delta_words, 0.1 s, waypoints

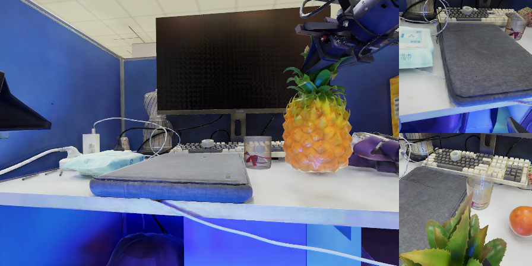R 188 -97 356, -26 35 90, 96 1 27, 19. L -232 -3 273, 41 25 88, 91 -13 -39, 88. Camera 115, 0 2 100, 100 1 0

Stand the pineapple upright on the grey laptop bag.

R up 24 near 2 tipaway 0 close 19
